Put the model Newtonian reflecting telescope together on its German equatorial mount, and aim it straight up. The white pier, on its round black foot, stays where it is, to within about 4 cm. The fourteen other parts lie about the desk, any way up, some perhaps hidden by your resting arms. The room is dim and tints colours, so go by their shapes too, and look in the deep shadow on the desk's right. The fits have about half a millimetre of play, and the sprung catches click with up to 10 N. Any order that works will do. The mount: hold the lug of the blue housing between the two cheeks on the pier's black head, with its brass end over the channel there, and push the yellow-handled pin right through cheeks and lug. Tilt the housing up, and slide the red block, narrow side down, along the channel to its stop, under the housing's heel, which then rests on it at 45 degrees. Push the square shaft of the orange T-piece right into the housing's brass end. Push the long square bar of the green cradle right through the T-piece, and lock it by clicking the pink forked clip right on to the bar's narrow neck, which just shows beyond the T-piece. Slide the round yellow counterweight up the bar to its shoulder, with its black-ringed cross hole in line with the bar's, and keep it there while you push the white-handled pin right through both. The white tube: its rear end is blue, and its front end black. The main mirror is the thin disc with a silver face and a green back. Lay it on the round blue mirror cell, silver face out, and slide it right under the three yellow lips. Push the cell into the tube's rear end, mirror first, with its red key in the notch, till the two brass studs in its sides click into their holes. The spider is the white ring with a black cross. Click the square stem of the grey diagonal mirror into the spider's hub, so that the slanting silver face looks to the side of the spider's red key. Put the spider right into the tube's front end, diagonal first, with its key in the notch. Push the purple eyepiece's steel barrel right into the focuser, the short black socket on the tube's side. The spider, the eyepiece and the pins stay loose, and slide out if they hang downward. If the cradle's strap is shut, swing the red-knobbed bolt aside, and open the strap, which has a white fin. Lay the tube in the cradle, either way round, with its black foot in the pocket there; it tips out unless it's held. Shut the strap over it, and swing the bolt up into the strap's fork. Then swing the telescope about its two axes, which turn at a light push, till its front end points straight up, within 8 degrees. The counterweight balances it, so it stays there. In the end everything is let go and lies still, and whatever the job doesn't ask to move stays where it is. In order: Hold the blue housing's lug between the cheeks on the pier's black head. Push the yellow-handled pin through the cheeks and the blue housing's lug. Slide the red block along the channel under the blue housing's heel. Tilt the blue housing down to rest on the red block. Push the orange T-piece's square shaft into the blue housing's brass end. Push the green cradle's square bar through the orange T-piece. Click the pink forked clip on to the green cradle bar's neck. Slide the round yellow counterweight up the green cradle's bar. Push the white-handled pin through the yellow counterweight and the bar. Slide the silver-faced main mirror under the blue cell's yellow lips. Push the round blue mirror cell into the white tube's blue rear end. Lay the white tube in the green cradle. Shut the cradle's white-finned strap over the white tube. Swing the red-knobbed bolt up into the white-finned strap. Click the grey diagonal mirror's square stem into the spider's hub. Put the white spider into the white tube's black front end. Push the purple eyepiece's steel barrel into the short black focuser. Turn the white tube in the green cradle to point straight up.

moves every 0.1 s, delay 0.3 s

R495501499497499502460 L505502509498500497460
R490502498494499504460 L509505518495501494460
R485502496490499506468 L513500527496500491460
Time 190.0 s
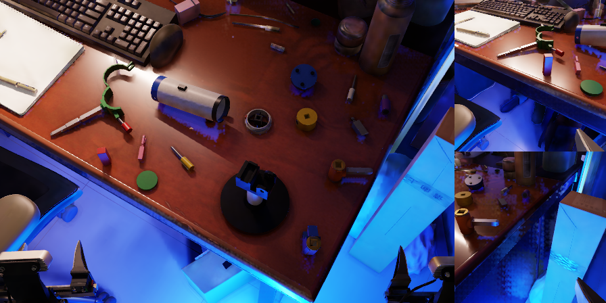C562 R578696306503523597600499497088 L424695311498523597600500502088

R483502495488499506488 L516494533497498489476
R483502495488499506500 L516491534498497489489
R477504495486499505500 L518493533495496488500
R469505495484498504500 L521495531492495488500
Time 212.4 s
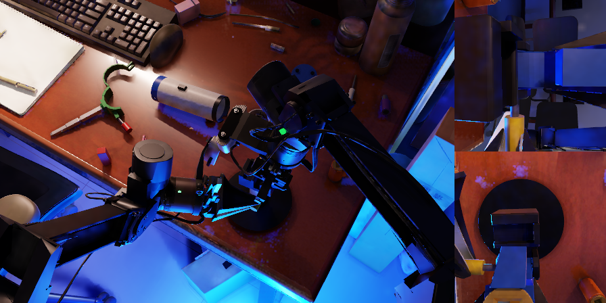C562 R515686337482598512546498589024 L511693326598521497520403488012

R495500496 L500500510502494501490
R495500496 L500500510502495502490
R496500496 L500500510502495502490
R496500496 L500501509502496501490
R496500496 L500501508502495501490
R496500496 L500500508502496501490
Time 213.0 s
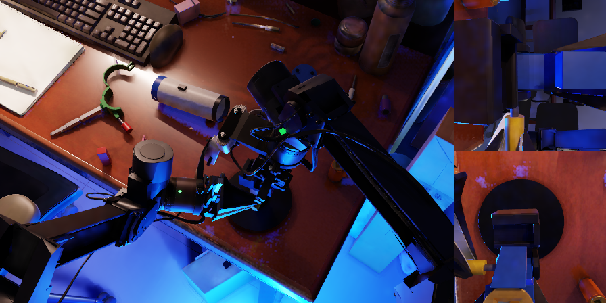C562 R515686337482598512545498589024 L511693326598521498521403488012

R496500496 L500500508502496501490
R496500496 L500500507501496501490
R496500497 L500500507501496501490
R496500497 L500500507501496501490
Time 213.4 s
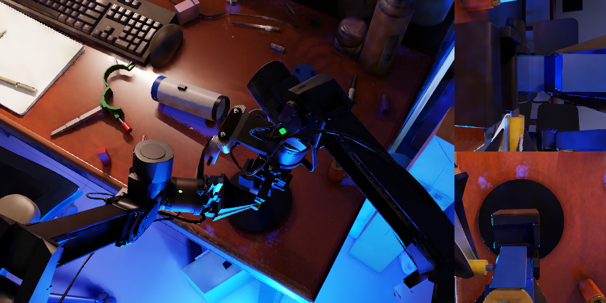C562 R515686337482598512545498589024 L511693326598521498521403487012

R497500497 L500500507501496501490
R497500497 L500500507501496501490
R496500497 L500500506501497501490
R498500498 L500500504
L499500503
L499500502
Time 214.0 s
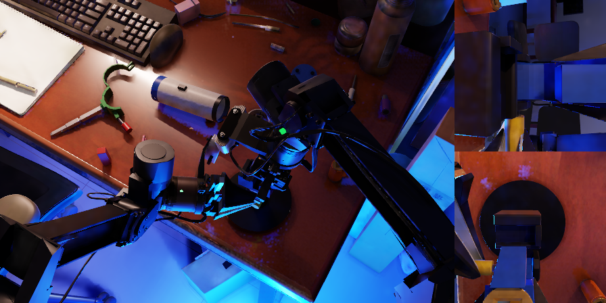C562 R514686336481598511545499589024 L511693327598522500521403487013

L499501502
L499500502
L499500502
L499501502
L499500502
L499500502
L499500502
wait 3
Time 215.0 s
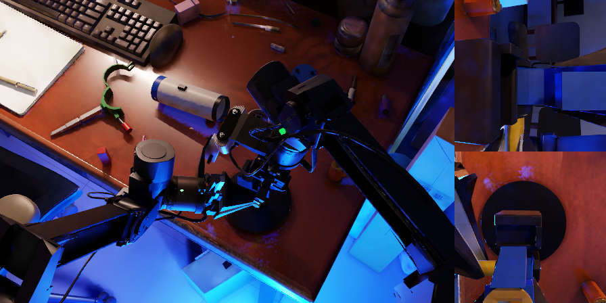C562 R514686336480597511545499589024 L512693328598522501522403487012

hold
L500501501
L501501503501499500490
L501501504
L502501505
L502501506
L502501506502498500490
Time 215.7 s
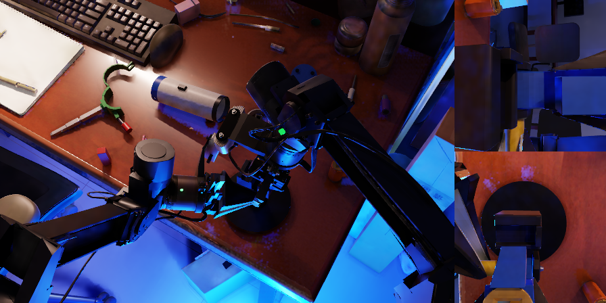C562 R514686336480597511545499589024 L512693328598522501522403487012

L502501506502497500490
L502501506502497500490
L502501507502497500490
L502501507502497501490
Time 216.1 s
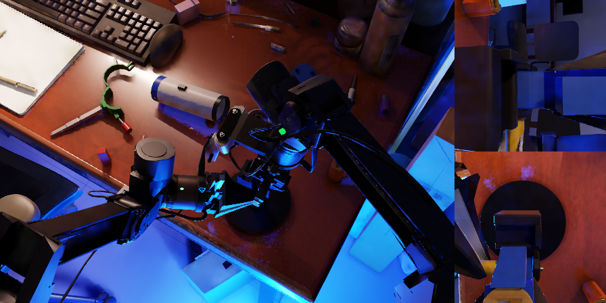C562 R514686336480597511545499589024 L512693328598521500521403487013

L502501507502497501490
L502501506502497501490
L502501506503496501490
L502501507503496501490
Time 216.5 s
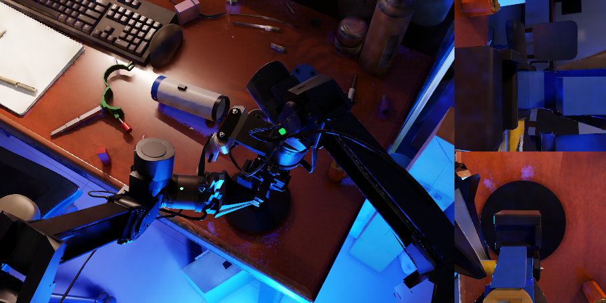C562 R514686336480597511545499589024 L512693328598521499520403488013

L502501507503496501490
L502501507502496501490
L501501507502496501490
L501501508502496501490
L502501507502496501490
L501501504501498501514
L500501502500500500510
L500501500500500500506
L501500496
L501500497
R502500501 L501500497
R502500501 L501500497
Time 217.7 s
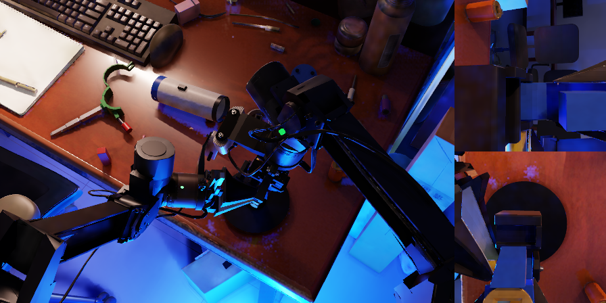C562 R513685336479597510545500589024 L512693329598521501521403488022

L501500497
L501500497
L501500497
L501500497
L501500497
R502500501 L500500498
R502500501
R502500501 L500500498
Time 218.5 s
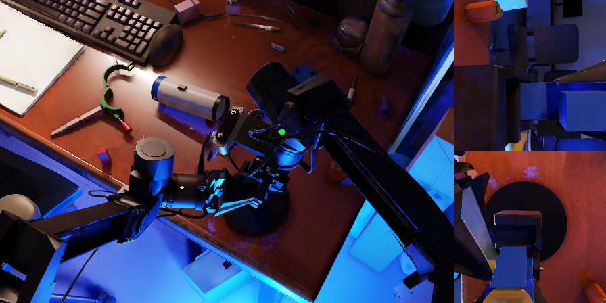C562 R513685336479597510545500589024 L512693329598521501521403487022

L501500498
L490498498499501501513
L479496498500500501513
L469497501502494504507
L467499503505489507500
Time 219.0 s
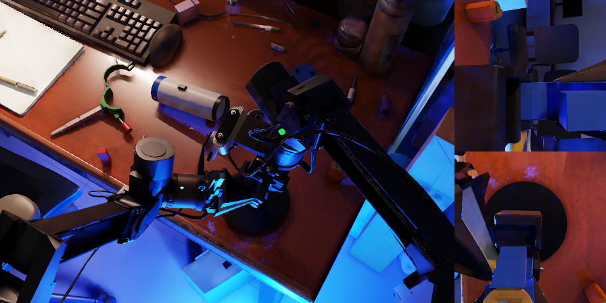C562 R513685336479597510545500590024 L511694329598522502522403487027

R501500501 L468501507506486511500
L469503509506485512500
R501500501 L469504508505486513500
L469505508505486514500
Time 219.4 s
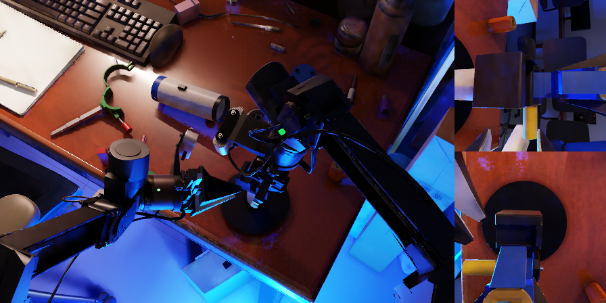C562 R513685335479597510544501590024 L499693332594529516531406485034

L469505508505487515500
L469506508504487515500
L469506507503488516500
R501500501 L469506507503488517500
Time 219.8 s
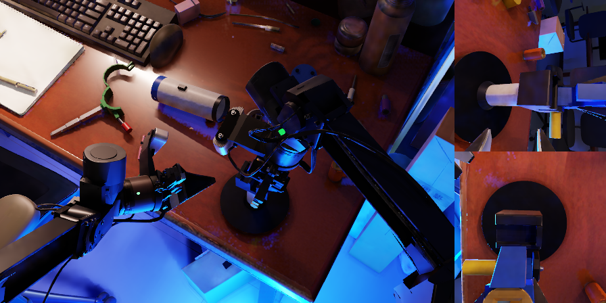C562 R513685335479597510544501590024 L487693337583541537549414485034

L469506508503489517500
L469504509503490517500
L468503509502490518500
L469503508502491519500
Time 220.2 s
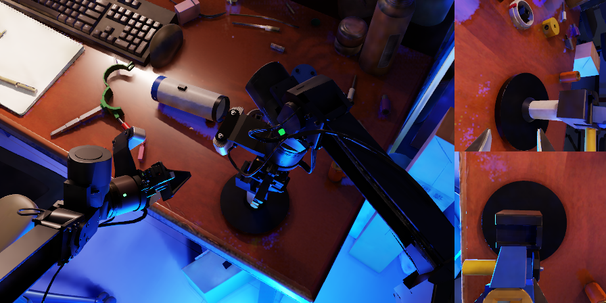C562 R513685335480597510544500590024 L475695341566554552568427491034

L468504508501492519500
L468504508500492520500
L468504508500492520500
L469505507499493520500
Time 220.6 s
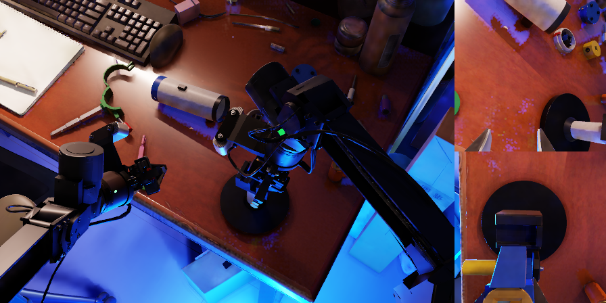C562 R513685335480597510544500590024 L464697345545565561583445498034

L468506507498493520500
L468506508498494521500
L469506508497494520500
L472506507497495518500
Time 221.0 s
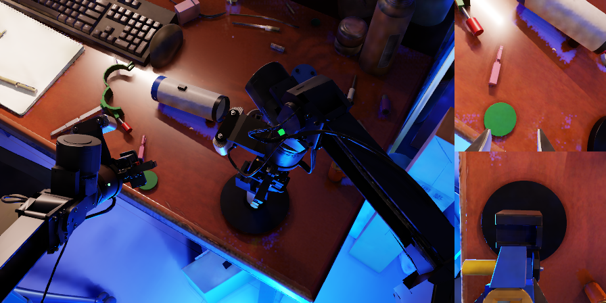C562 R513685335480597510544500590024 L452698349521572566594467506034

L479504504497497513500
L484504503497498511500
L486504504498498509500
L487504503498498508500
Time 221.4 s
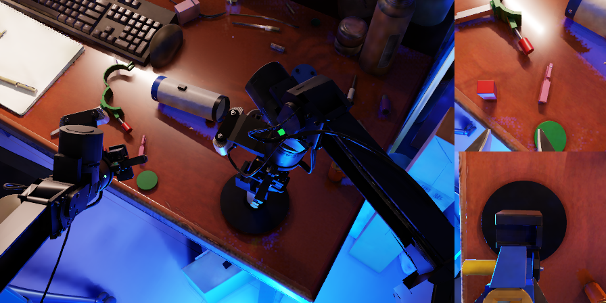C562 R513685335480597510544500590024 L442699353500575566599489513034

L490503502498498506500
L494503503499499504500
L497505503
L498506505
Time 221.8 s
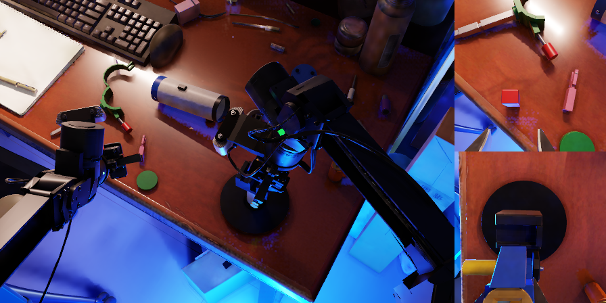C562 R513685335480597510544500590024 L438700355491575565599499515034

L498505506
L498503504
L499500502
hold
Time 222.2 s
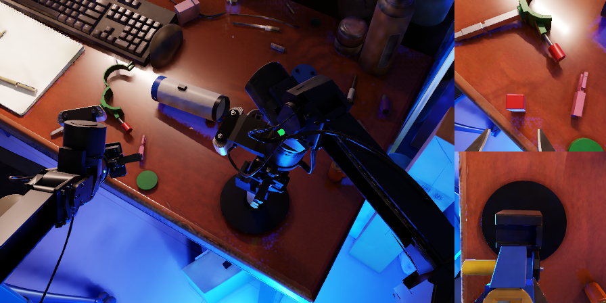C562 R513685335480597510544500590024 L437703356489576564599501516034

hold
hold
hold
L499505503
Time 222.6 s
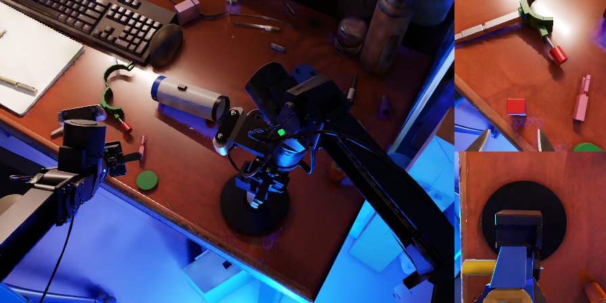C562 R513685335480597510544500590024 L436703357489575565599501516034

L498511505499502500500
L498513506
L498512505
L499508503
L499507503
L500507504
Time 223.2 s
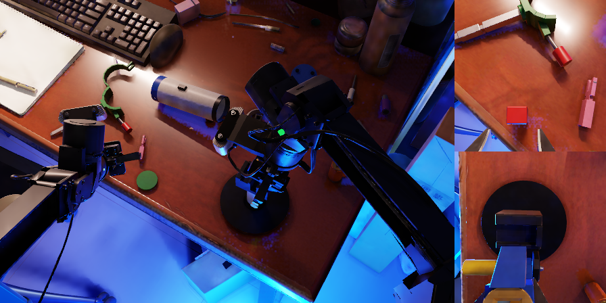C562 R513685335480597510544500590024 L436707359490576564599501515034

L500508505
L500506505
L500504505
L500502504
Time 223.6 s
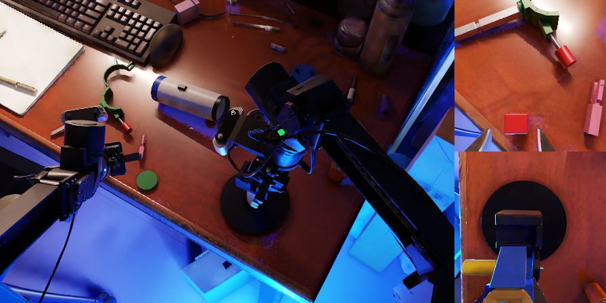C562 R513685335480597510544500590024 L435710360490576564599501514034

L500502503
L500502503
L500502503
L500501502
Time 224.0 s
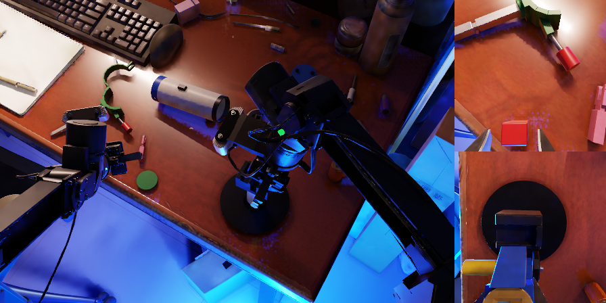C562 R513685335480597510544500590024 L435712361490576564599501514034

hold
hold
hold
L501500501500501500465
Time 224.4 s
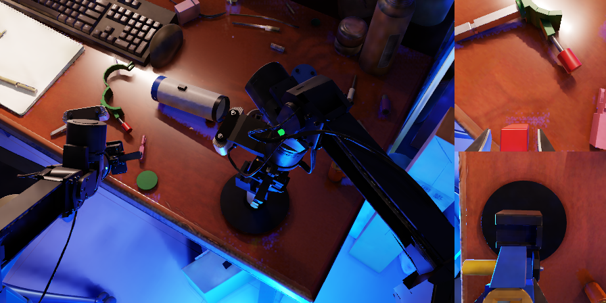C562 R513685335480597510544500590024 L435712362490576564599501514034

L500500501500501500465
L500500500500500500480
L500500500500500500484
L500500500500500500484
L500500500500500500484
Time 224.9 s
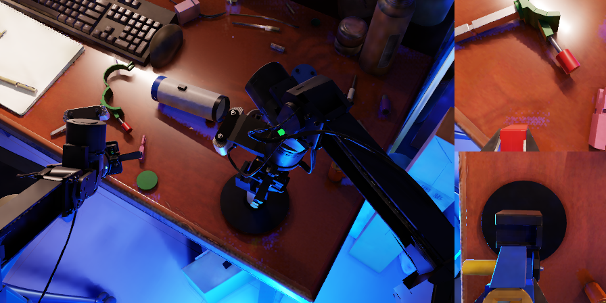C562 R513685335480597510544500590024 L435712362490576564599501514017

L502491499500501500490
L503482498501503500490
L510480493503510502490
L517483489505516503490
L520490487505519504490
L522490489506520505490
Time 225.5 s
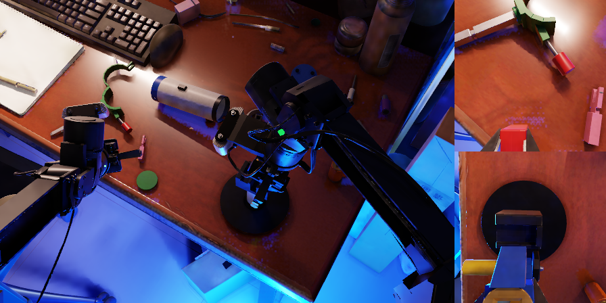C562 R513685335480597510544500590024 L436707362493575566600501509017

L521490490508520505490
L521490489509520505490
L522491489509520505490
L522490490510519506490
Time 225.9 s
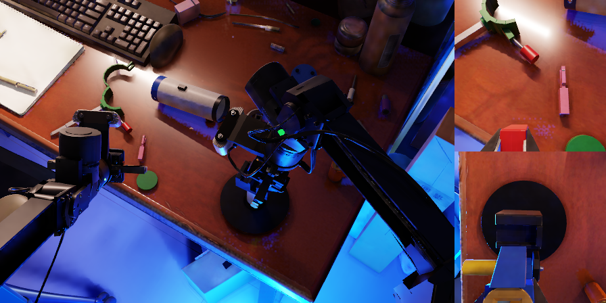C562 R513685335480597510544500590024 L443704357505570571599507486017

L522490490510519506490
L521491490510519506490
L521491489511519506490
L521491489512518506490
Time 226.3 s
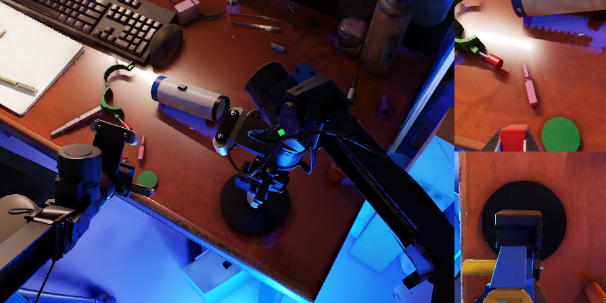C562 R513685335480597510544500590024 L450702352518563575592516464017

L521491489512518506490
L521491489512518506490
L521491489513518506490
L521491489513517506490
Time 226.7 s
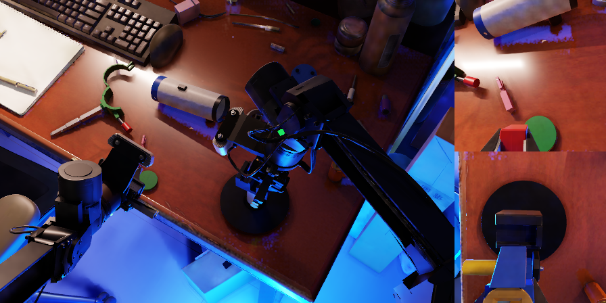C562 R513685335480597510544500590024 L456700348531555577580529447017

L521491489514517506490
L521491489514517506490
L520491488514517506490
L520490488515516506490
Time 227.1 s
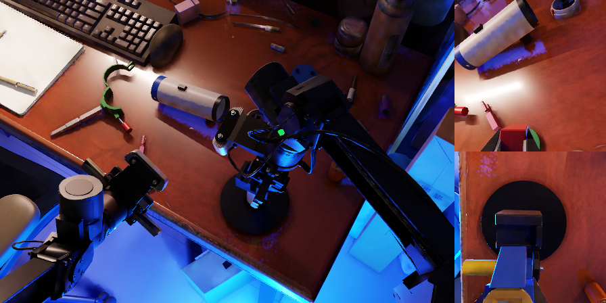C562 R513685335480597510544500590024 L463698344544546577565543437017

L520491488515516506490
L520491488516516506490
L520492488516515506490
L520493488516515506490
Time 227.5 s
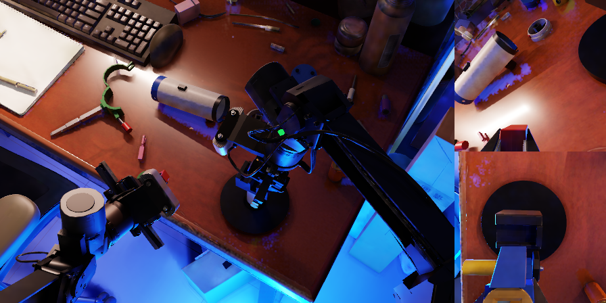C562 R513685335480597510544500590024 L469696340554538575550556435017

L520493488516515506490
L520493487516514505490
L519493487517514505490
L519493487517514505490
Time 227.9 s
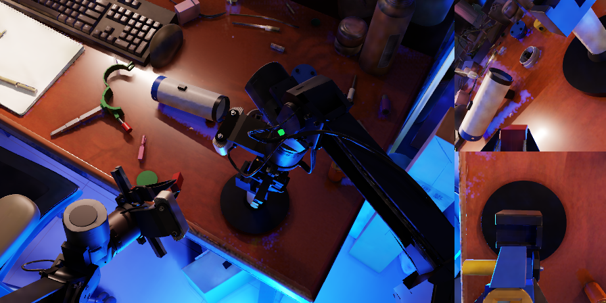C562 R513685335480597510544500590024 L476693335566528569531574441017

L519493487517514505490
L519493487517513505490
L518493487518513504490
L518493487518513504490
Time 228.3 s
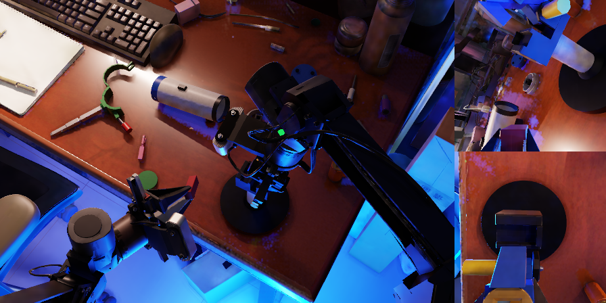C562 R513685335480597510544500590024 L482692332575520563519585451017

L519494487518512504490
L519494487519512504490
L518493488519512503490
L517492489518511503490
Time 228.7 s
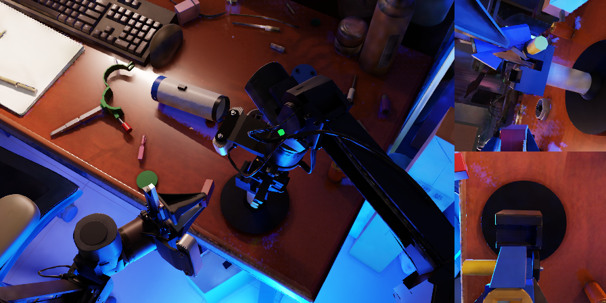C562 R513685335480597510544500590024 L490690327584510553507596471017

L512494492513507502490
L510496494510506501490
L509497495509505501490
L508498495508505501490
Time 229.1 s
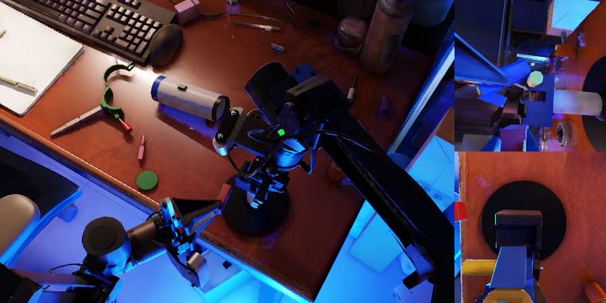C562 R513685335480597510544500590024 L495688324590503544501600491017

L507499499505503500490
L506500502
L505500504
L504500504
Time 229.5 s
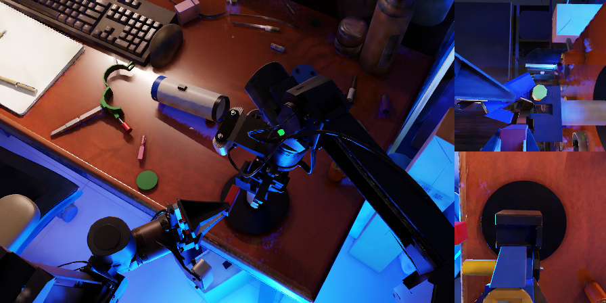C562 R513685335480597510544500590024 L498687323592500540500600500017

L503500502
hold
L501502499
L501502499
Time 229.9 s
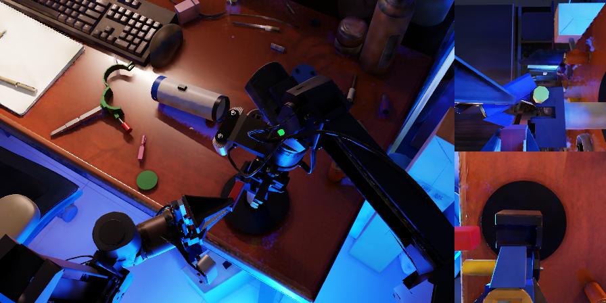C562 R513685335480597510544500590024 L500687325592499540500600502017

L501502498
L501501498
L500501498
L500501498
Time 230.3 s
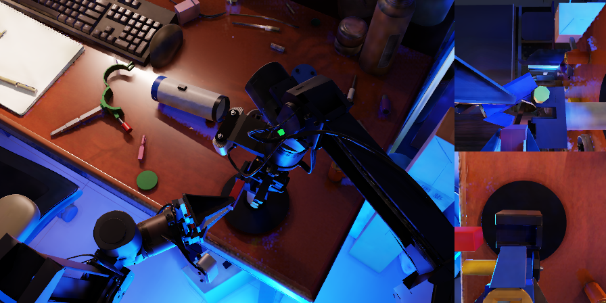C562 R513685335480597510544500590024 L500688325592500539500600501017

L500501498
L501501498
L501501498
L500501498
L500501498
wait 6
L501500502500502501490
L502499504
L502500506500502501490
L501500507500502502490
L501501507
L501502506500502502490
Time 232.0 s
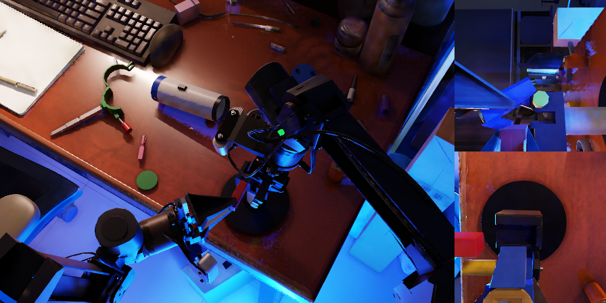C562 R513685335480597510544500590024 L501687325593500537500600501017

L501502505
L500505504
L500506503
L500504503
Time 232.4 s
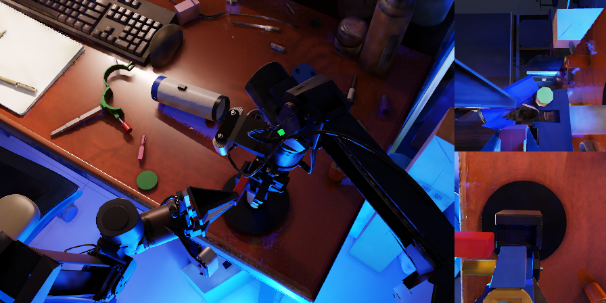C562 R513685335480597510544500590024 L501686328594501535498600502017

L500504503
L500505503
L500505503
L500505502
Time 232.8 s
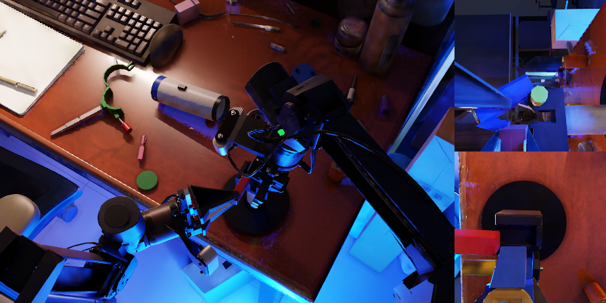C562 R513685335480597510544500590024 L502688328594501534498600502017

L499505502
L499504502
L499505502
L499505502
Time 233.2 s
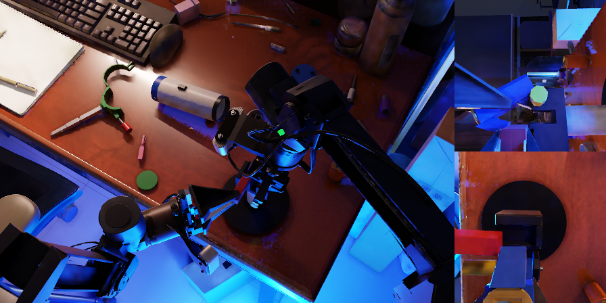C562 R513685335480597510544500590024 L502688328594500534499600503017

L499505502
L499505502
L499505502
L499504502
L499504501
L499504501
L499504501
L499504502
L498503502
L497503502
L497503502
L497503502
L498504502
L498505502
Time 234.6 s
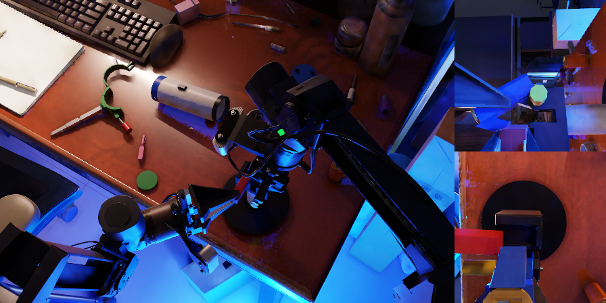C562 R513685335480597510544500590024 L502688329594500534498600503017

L500503501
hold
hold
hold
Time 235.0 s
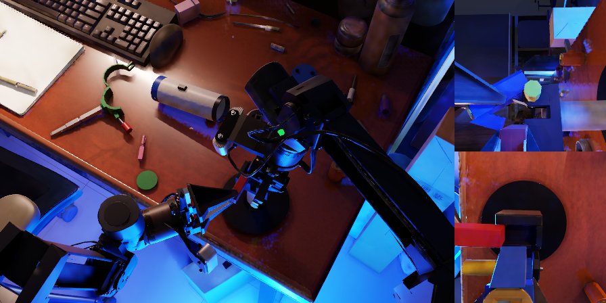C562 R513685335480597510544500590024 L501689329594501534498600502017

hold
L501501504
L503500507499499501490
L504500508
L505501508
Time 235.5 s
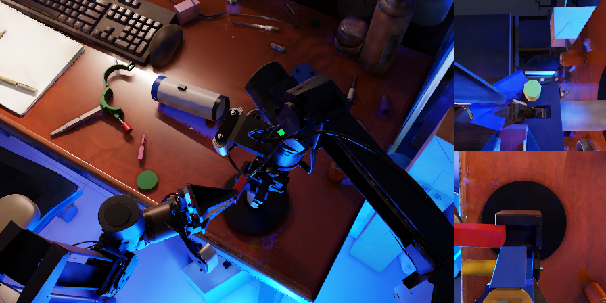C562 R513685335480597510544500590024 L501689330594501534498600502017

L505501509500498500490
L504500508
L502500507
L502500505
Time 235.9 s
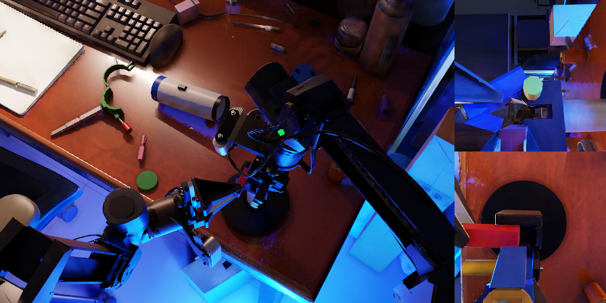C562 R513685335480597510544500590024 L503689333594502535497600502017

L502500504
L502500504
L502500505
L502500505
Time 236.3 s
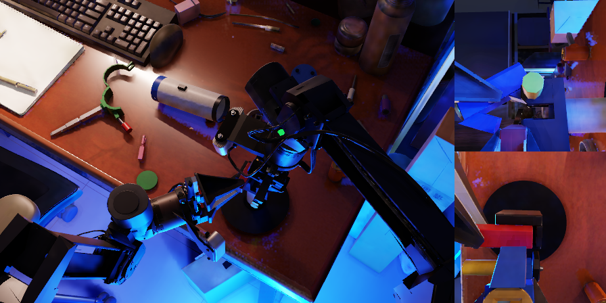C562 R513685335480597510544500590024 L504689334593502535497600502017

L502500506
L501500505
L501500504
R499500498 L501500503
